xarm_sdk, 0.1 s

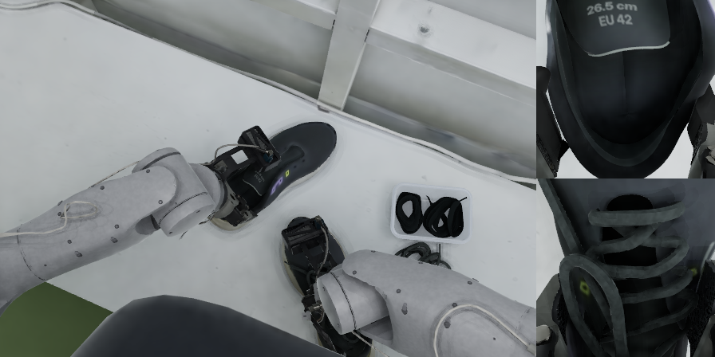R 281 -69 50, 1 10 -100, 74 -67 -6, 77. L 366 141 62, 29 -19 -94, -51 -86 1, 80. Camera 195 3 1022, 22 10 -97, 42 -91 0
right.set_servo_cartesian([281.5, -69.1, 49.7, -176.7, -4.6, 47.4])
right.set_gripper_position(543)
left.set_servo_cartesian([365.7, 140.6, 62.2, 179.3, -20.4, -30.5])
left.set_gripper_position(564)

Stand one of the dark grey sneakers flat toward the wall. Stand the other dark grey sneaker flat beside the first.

right.set_servo_cartesian([287.3, -63.9, 82.0, -177.1, -5.0, 46.0])
right.set_gripper_position(265)
left.set_servo_cartesian([368.9, 150.6, 89.7, 179.9, -20.2, -29.0])
left.set_gripper_position(279)
